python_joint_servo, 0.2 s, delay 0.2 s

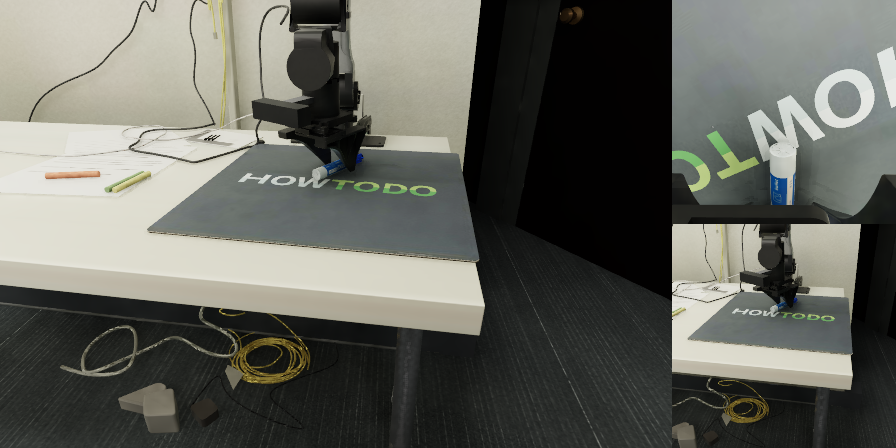R joints 4 88 49 -52 0 33, 194 38 20, -3 0 -100, -48 -88 1, 49. Camera 882 166 253, -88 -17 -45, -19 98 -1
arm.servo_j([0.071, 1.540, 0.851, -0.905, -0.005, 0.568])
arm.gripper.move(0.049)

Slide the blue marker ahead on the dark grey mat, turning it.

arm.servo_j([0.071, 1.540, 0.851, -0.904, -0.005, 0.571])
arm.gripper.move(0.006)
